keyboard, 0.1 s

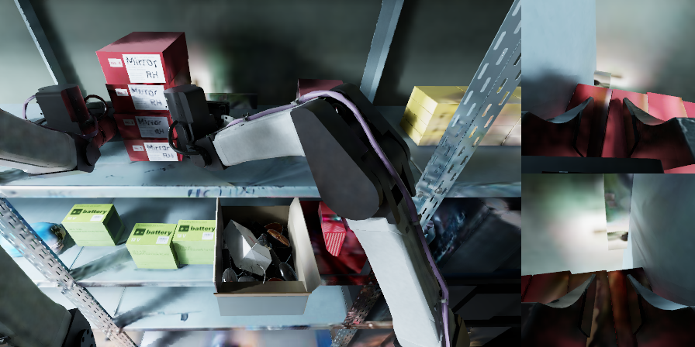R -150 283 590, 4 13 99, -4 99 -13, 39. L -301 283 580, -1 15 99, -7 -99 15, 38. Camera 338, 1 63 78, 100 -1 0

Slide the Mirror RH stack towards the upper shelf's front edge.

R> a5 r1 s10 q1 L> d2 r1 s6 e1
